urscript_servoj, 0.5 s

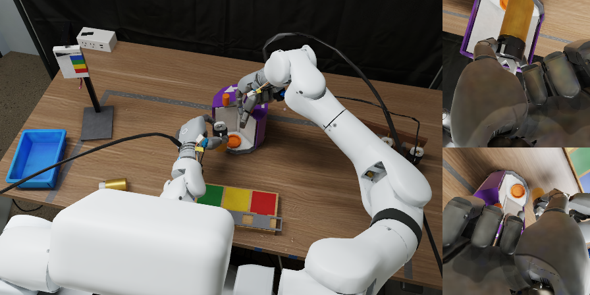R joints 5 -38 -58 -102 -21 -23 68, 561 -41 218, -31 10 -94, -94 -18 29, 53, tips -26 -125 246, -23 -190 247, -3 -139 141, 17 -141 135, 35 -148 125. L joints 53 13 43 -117 39 63 12, 565 29 131, 48 -45 -75, 70 72 1, 40, tips -62 141 224, -62 193 226, -30 149 127, -9 151 124, 10 157 116. Camera -168 -104 1093, 58 10 -81, 17 -98 0
servoj([0.0812, -0.6663, -1.0164, -1.7728, -0.3715, -0.3986, 1.1803]) # right
rq_move(112) # right
set_thumb([-0.026, -0.125, 0.246]) # right
set_index([-0.023, -0.190, 0.247]) # right
set_middle([-0.003, -0.139, 0.141]) # right
set_ring([0.017, -0.141, 0.135]) # right
set_little([0.035, -0.148, 0.125]) # right
servoj([0.9204, 0.2258, 0.7435, -2.0443, 0.6833, 1.1060, 0.2105]) # left
rq_move(150) # left
set_thumb([-0.062, 0.141, 0.224]) # left
set_index([-0.062, 0.193, 0.226]) # left
set_middle([-0.030, 0.149, 0.127]) # left
set_ring([-0.009, 0.151, 0.124]) # left
set_little([0.010, 0.157, 0.116]) # left

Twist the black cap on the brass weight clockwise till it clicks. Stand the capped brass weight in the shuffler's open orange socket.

servoj([0.2716, -0.6384, -1.1860, -1.7282, -0.3143, -0.4466, 1.2004]) # right
rq_move(106) # right
set_index([-0.022, -0.190, 0.246]) # right
servoj([0.8499, -0.1725, 0.7028, -1.6724, 0.7404, 1.1581, 0.4778]) # left
rq_move(255) # left
set_index([-0.062, 0.194, 0.226]) # left
